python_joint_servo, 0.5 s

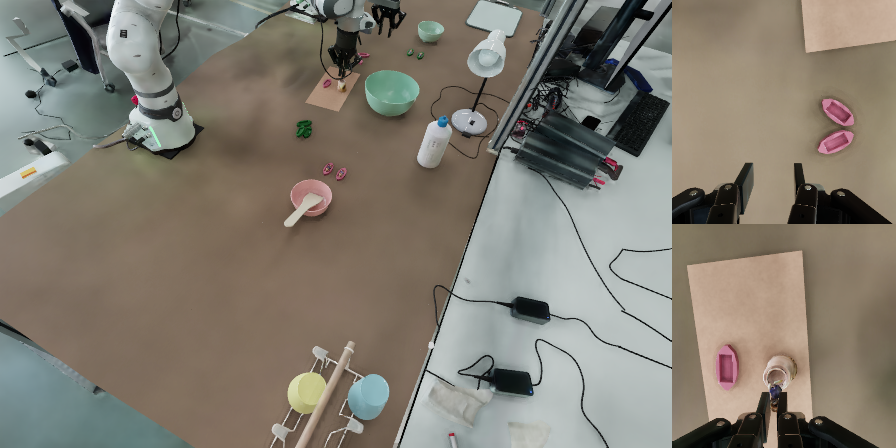R joints 40 34 17 -102 -11 133 -31, 363 9 81, -4 -1 -100, 100 6 -4, 11. L joints -23 4 -8 -140 2 144 57, 418 278 132, 0 0 -100, -100 -2 0, 37. Camera 861 -1142 883, -21 53 -82, 89 45 6
right.servo_j([0.701, 0.597, 0.295, -1.788, -0.197, 2.323, -0.535])
right.gripper.move(0.011)
left.servo_j([-0.405, 0.069, -0.142, -2.447, 0.030, 2.515, 0.995])
left.gripper.move(0.037)

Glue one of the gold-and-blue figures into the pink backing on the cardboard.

right.servo_j([0.730, 0.624, 0.270, -1.799, -0.233, 2.393, -0.491])
right.gripper.move(0.000)
left.gripper.move(0.036)
